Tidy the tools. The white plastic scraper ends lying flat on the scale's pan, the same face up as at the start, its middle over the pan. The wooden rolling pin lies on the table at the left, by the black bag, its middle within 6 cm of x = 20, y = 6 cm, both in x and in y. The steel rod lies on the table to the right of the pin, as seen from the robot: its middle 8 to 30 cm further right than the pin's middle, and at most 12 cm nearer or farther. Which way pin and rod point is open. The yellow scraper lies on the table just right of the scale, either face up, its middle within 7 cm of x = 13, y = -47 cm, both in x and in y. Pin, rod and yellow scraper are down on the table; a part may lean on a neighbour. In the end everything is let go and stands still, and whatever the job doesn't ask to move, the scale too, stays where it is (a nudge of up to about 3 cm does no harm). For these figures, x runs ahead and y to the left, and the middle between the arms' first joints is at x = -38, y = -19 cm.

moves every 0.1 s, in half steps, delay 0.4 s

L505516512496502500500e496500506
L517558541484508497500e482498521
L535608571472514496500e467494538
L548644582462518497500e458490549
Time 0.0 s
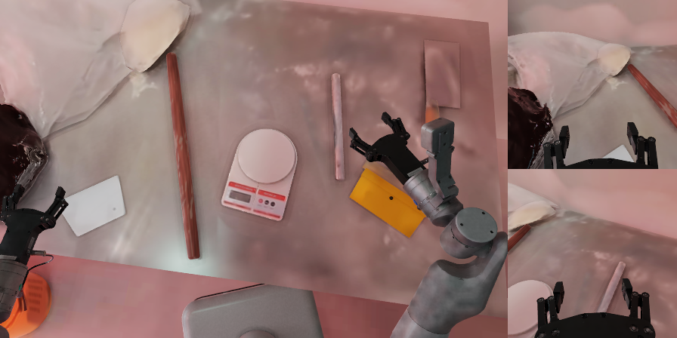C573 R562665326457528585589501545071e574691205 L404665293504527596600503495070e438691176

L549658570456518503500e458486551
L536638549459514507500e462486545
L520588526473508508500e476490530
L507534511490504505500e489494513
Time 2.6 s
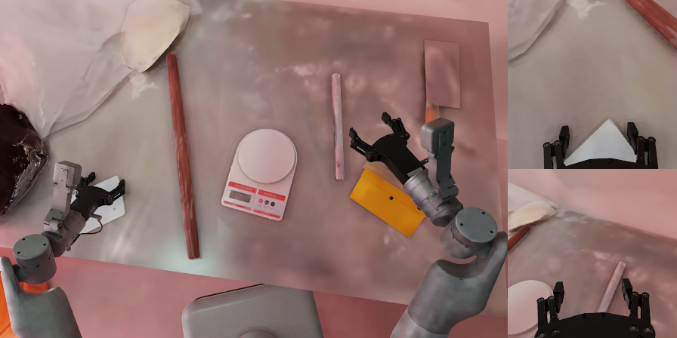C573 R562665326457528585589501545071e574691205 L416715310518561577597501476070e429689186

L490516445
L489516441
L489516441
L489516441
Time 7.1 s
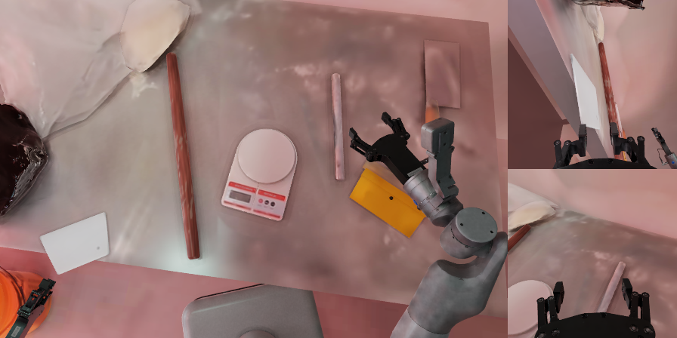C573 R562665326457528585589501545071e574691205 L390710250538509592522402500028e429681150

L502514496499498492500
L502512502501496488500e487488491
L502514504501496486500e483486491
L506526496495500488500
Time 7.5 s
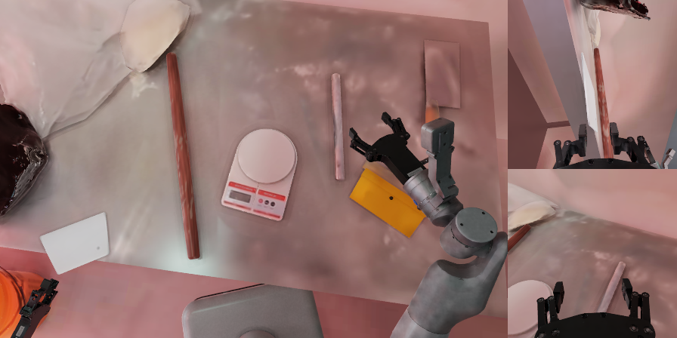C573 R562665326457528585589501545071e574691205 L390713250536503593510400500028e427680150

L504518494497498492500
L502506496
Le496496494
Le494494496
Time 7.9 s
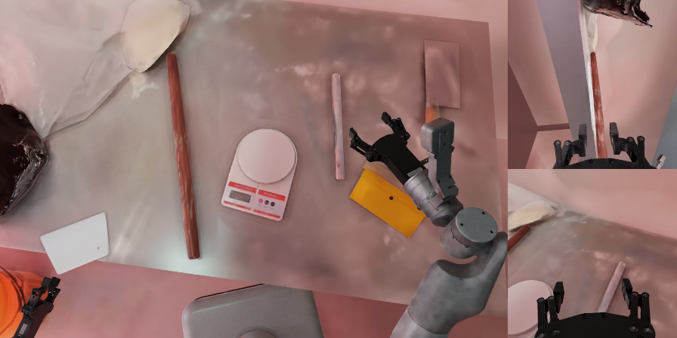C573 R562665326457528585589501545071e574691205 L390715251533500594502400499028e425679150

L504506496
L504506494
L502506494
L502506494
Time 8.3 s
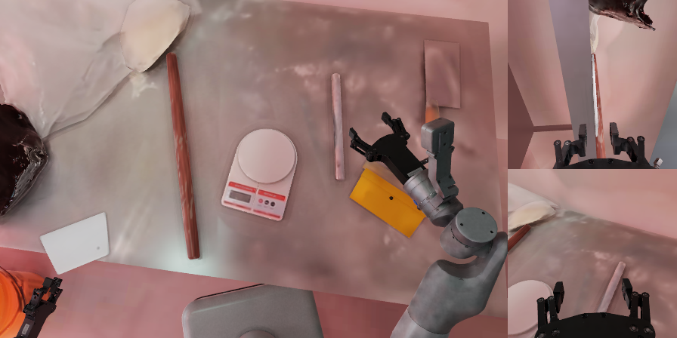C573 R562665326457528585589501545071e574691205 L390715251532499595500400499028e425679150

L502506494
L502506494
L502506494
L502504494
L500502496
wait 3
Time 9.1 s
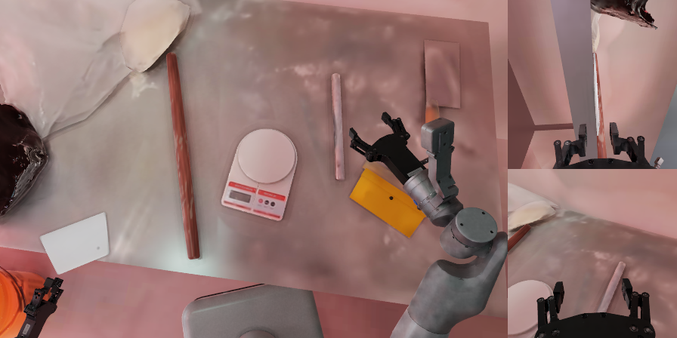C573 R562665326457528585589501545071e574691205 L391716251533499595500400499028e425679149

L503500510
L508500521
L513496535500502500492
L513490545502502500492e487500511
L511490543504500500492e481494507
L513496533
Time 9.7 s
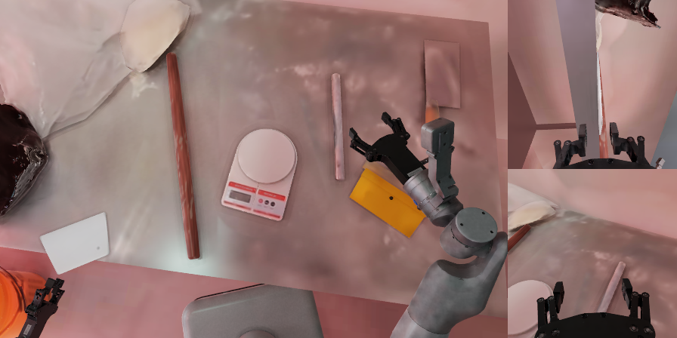C573 R562665326457528585589501545071e574691205 L391717251533501595500400501028e425679149

L508496521502502500480
L503490514502500500482
L499496508502500500491
L500498504
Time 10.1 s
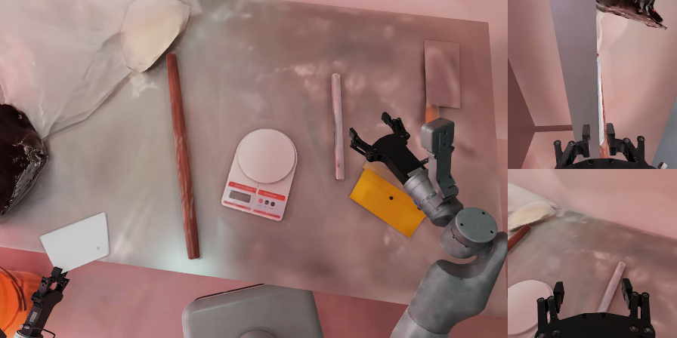C573 R562665326457528585589501545071e574691205 L394718258533501594500400501018e424679151

L500500504
L500500506
L500484506
L500468506
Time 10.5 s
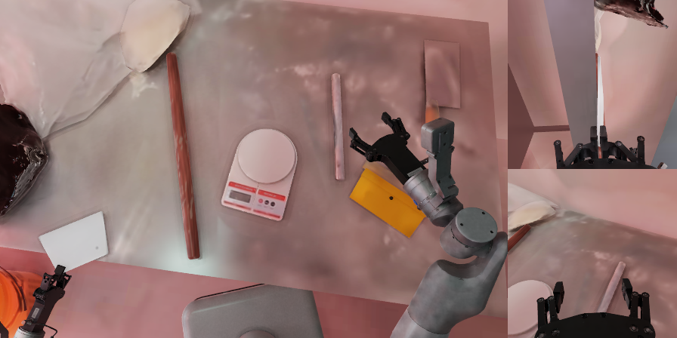C573 R562665326457528585589501545071e574691205 L394716259533500594499400500002e424679151

L505446508e496482472
L511438511e495476465
L523436518
L526430526
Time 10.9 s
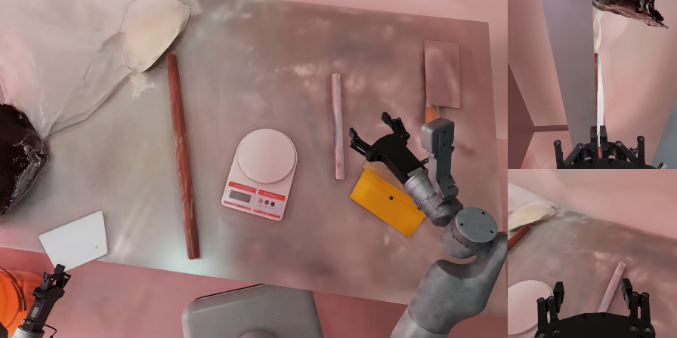C573 R562665326457528585589501545071e574691205 L394714260533500594500400500002e424679150

L524434526e494482477
L522444522e478472476
L517476509
L510494503
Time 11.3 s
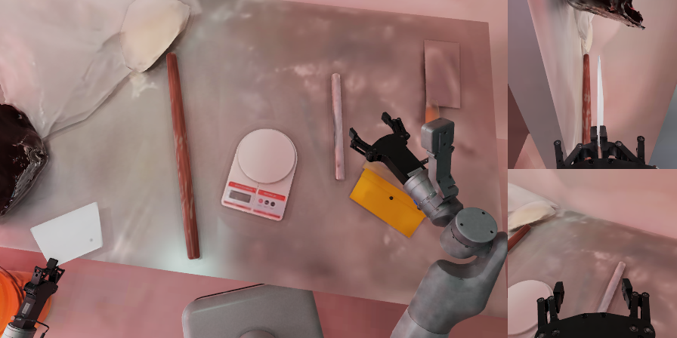C573 R562665326457528585589501545071e574691205 L396703263533500594499400500002e424676146

hold
hold
hold
hold
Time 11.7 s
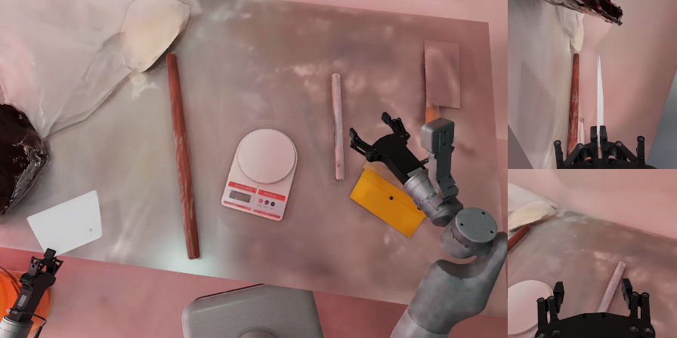C573 R562665326457528585589501545071e574691205 L399694266533499594500400499002e423674143

L527496514498504502498
L552492526496510504498
L568488533498514504498e480490502
L565486537498512504498e475490508
L569488537496514504498
L542488523500508502498
L540484525502508502498
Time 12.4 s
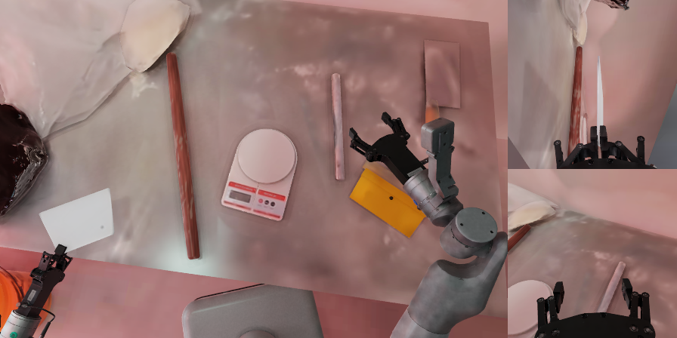C573 R562665326457528585589501545071e574691205 L406694269537503593501400502002e422674144

L554490532500510504498
L567486539500514504498
L542486527500508502498e484502519
L542486527500508502498e486504521
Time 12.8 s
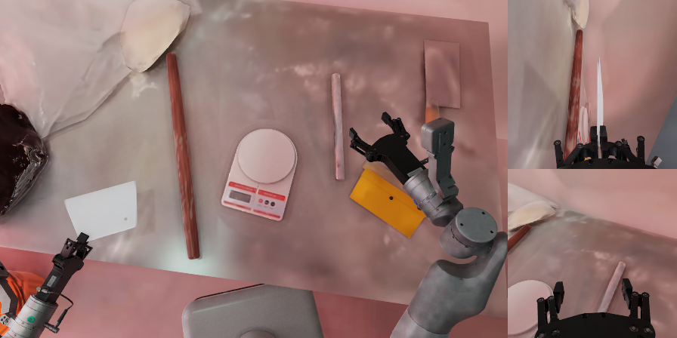C573 R562665326457528585589501545071e574691205 L418693275544507590504400506002e419673146

L556494532498512504498
L567488539500514502498
L542488529502508502498
L542488527500508502498
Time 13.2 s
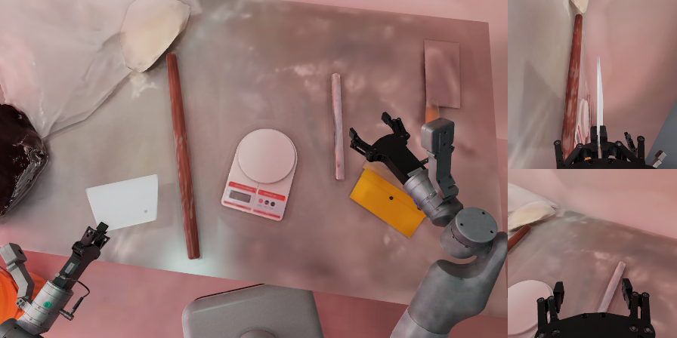C573 R562665326457528585589501545071e574691205 L428693281549510586506401508002e417674149

L554492534498510502498
L567486539500512502498
L542486527502508502498
L542486527502508502498
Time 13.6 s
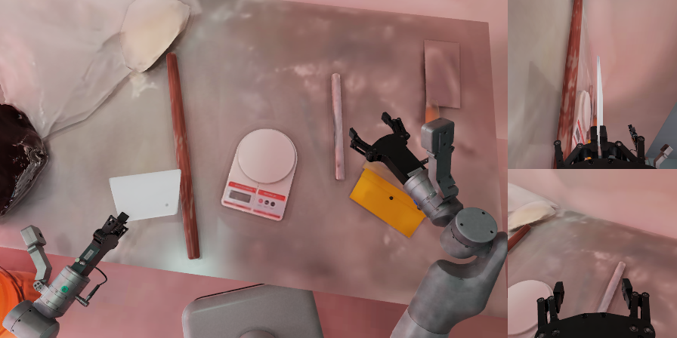C573 R562665326457528585589501545071e574691205 L438693285555512583508401509002e416676154

L554490534498510504498
L567488539498512502498
L542488527502508500498
L542490527502508502499
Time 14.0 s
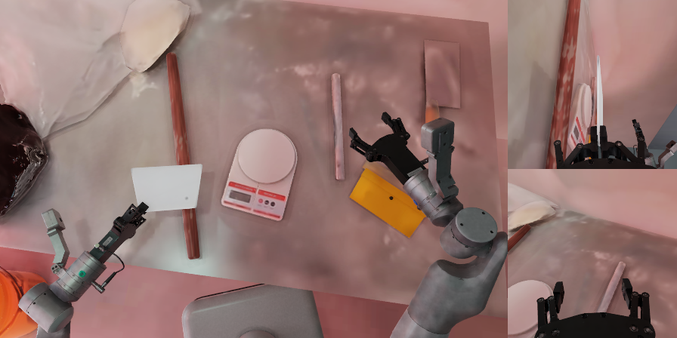C573 R562665326457528585589501545071e574691205 L449693291560515578511401511002e416679162

L554494534498510504499
L565488541498512502499
L540486529500508502499
L540488529500508502498
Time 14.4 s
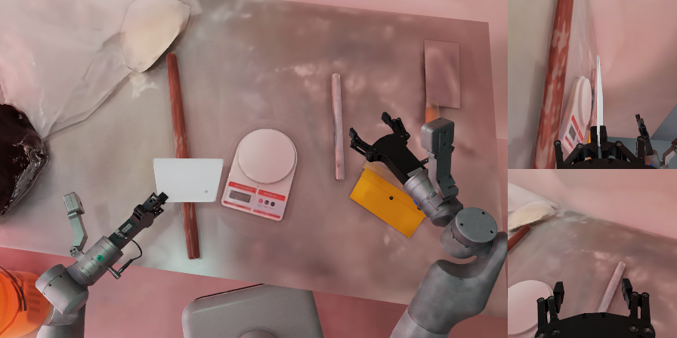C573 R562665326457528585589501545071e574691205 L458693296565518574513402512002e417682168

L554492534500510502499
L567488539500512502499
L542490527500508502499
L542490527500508502499
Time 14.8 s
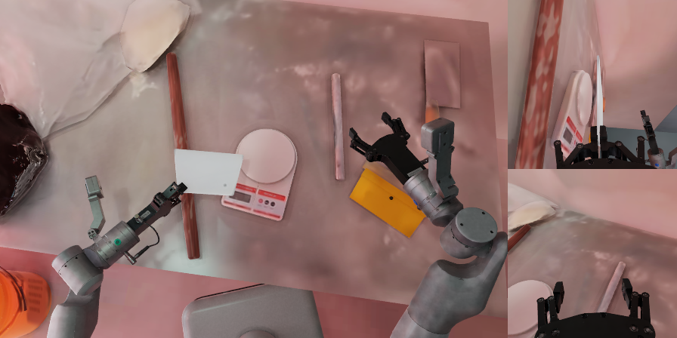C573 R562665326457528585589501545071e574691205 L469693302569522569516402514002e419684178

L554494532498510504499
L569490539498514502499
L542488527500510500499
L540494527500508502499
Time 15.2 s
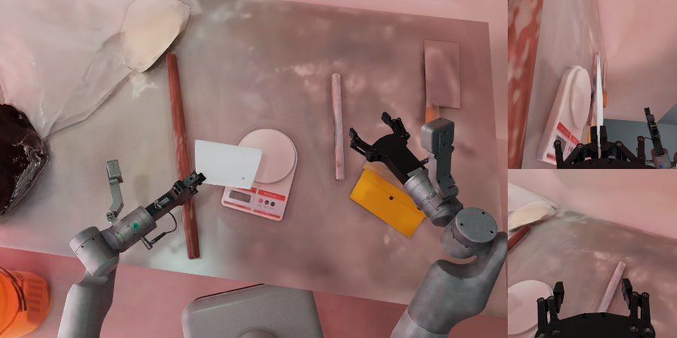C573 R562665326457528585589501545071e574691205 L479694307573524564519403515002e422685188

L550504532500510504499
L560500533500512502499
L538496525500508502499
L529502518500506502499
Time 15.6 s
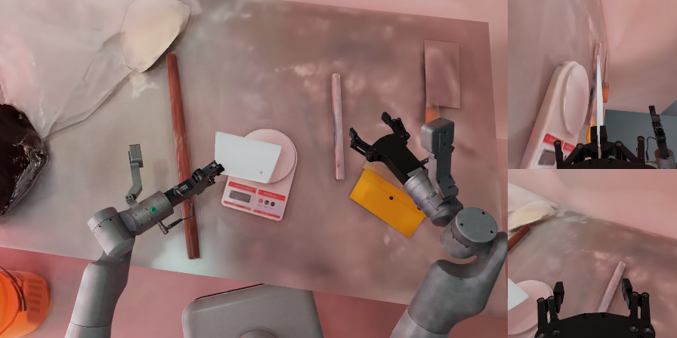C573 R562665326457528585589501545071e574691205 L489694312577526558521403516002e425686197

L525508518
L525506516500504500499
L519502514500504502499
L511502511
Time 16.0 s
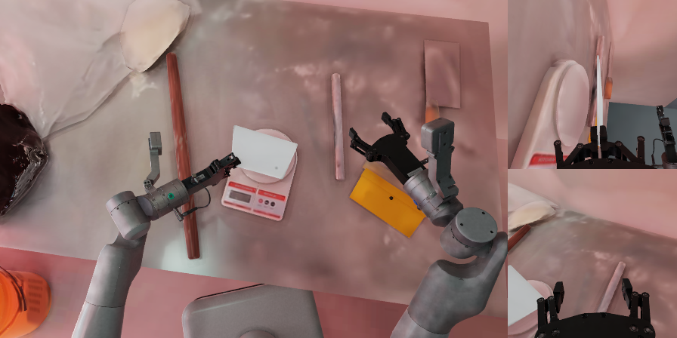C573 R562665326457528585589501545071e574691205 L498696317580528553523404516002e429685205

L506506506
L502506504
L500502502498502506514
L498500500493502513511
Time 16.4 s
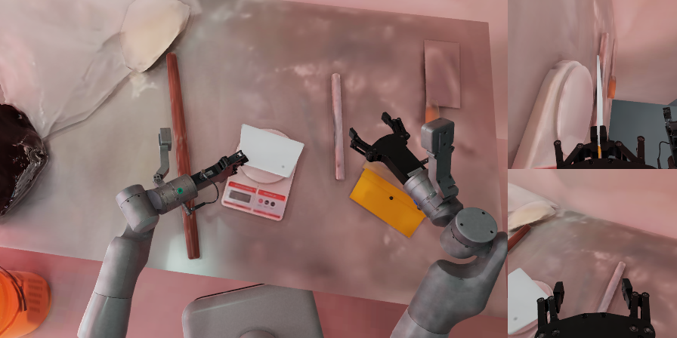C573 R562665326457528585589501545071e574691205 L502699319581530551525405517002e431685208

L498494502490502519522
L496492504490500521515
L496490504492500519522
L498490504493502517514
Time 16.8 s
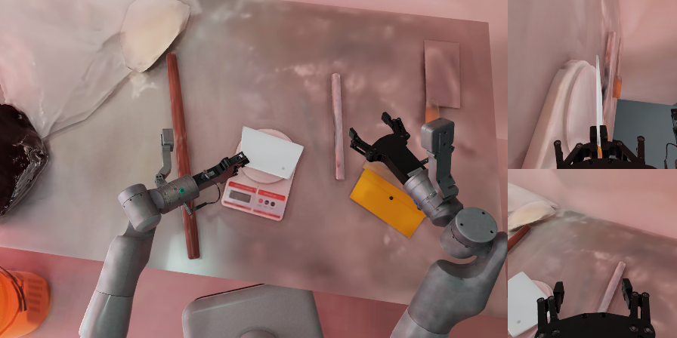C573 R562665326457528585589501545071e574691205 L502702319580534550528406519008e432684209

L500488506495502510509
L502486506
L502490504
L502492504
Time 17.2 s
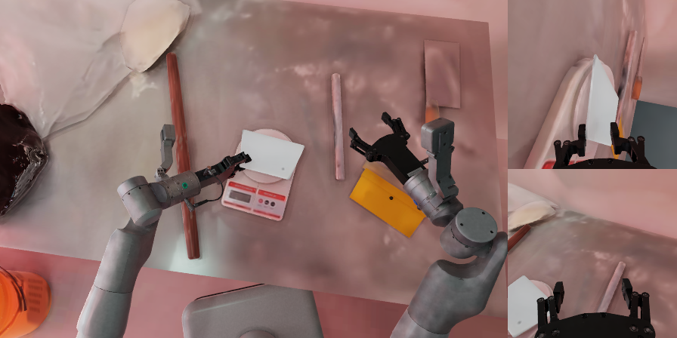C573 R562665326457528585589501545071e574691205 L501703318574549546541413527033e431683212

L502492504
L502492504
L500492504
L500492504
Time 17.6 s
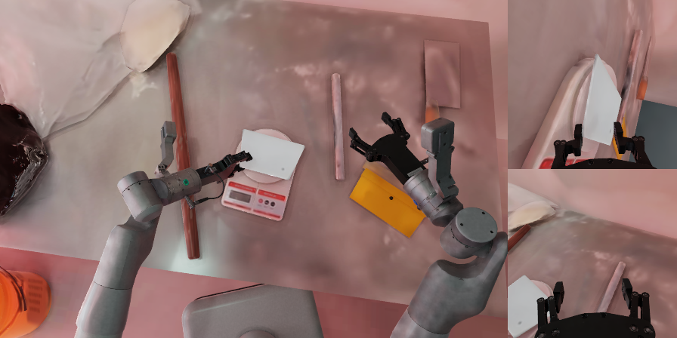C573 R562665326457528585589501545071e574691205 L501702318573552545544415528038e431682214

L500492504
L500492504
L500494504
L500494504
L500494504
L500494504
L500494504
L500496502
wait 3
L489498493
L477498486
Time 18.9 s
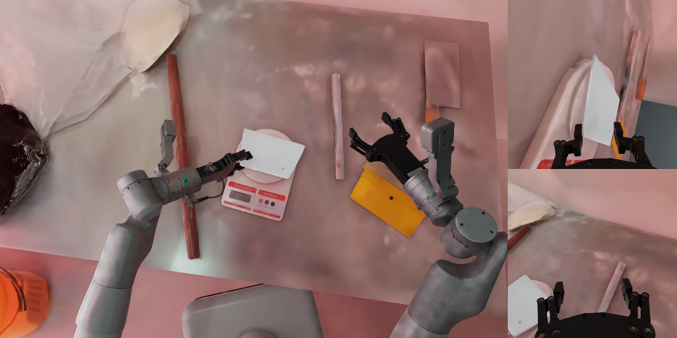C573 R562665326457528585589501545071e574691205 L501702319573552545544414528038e431682214

L466500479502498504500
L464506471501498508500
L470494476503498516500
L475484482506498525500
L479476490510498531500
L476476498511498537500
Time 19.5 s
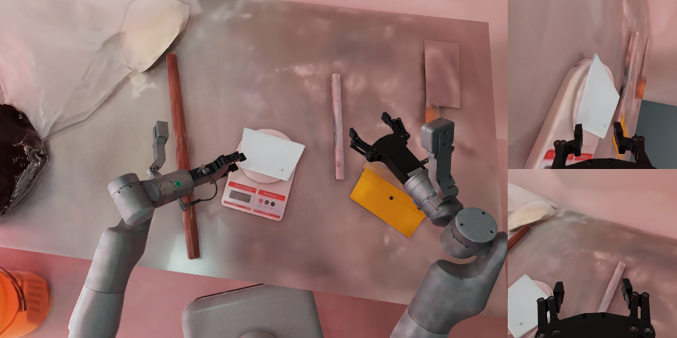C573 R562665326457528585589501545071e574691205 L496700316572552546545415526038e428681212

L469480512511498537508
L462488521511498537508
L454494528513496537512
L454494528513498537508
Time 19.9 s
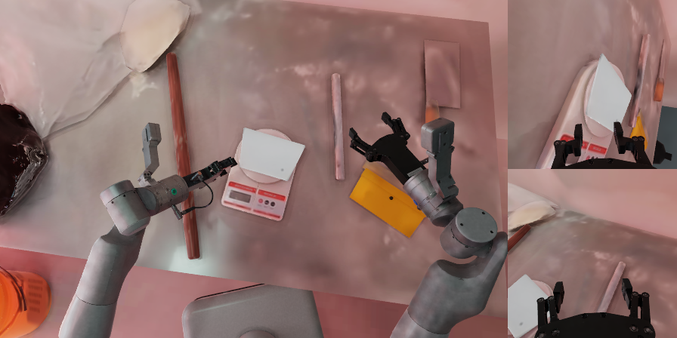C573 R562665326457528585589501545071e574691205 L490697314558564550563426523038e424680211

L454498528511498537511
L454498530511498537508e476468526
L452502530511498537511e476468524
L448500530511496539508
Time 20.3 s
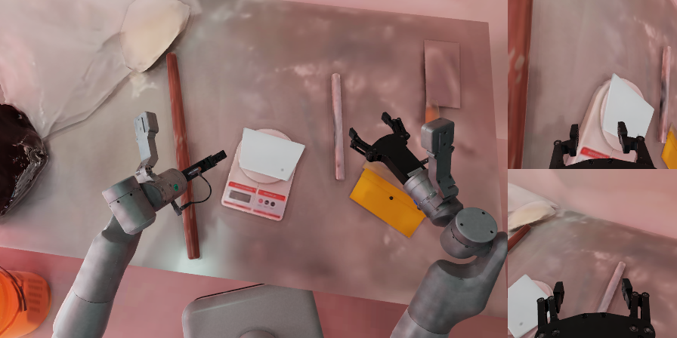C573 R562665326457528585589501545071e574691205 L482695318541572557578441519050e422677215

L454506527509498537509
L460510527509498535506
L477510516506498521500
L483514511505500516500
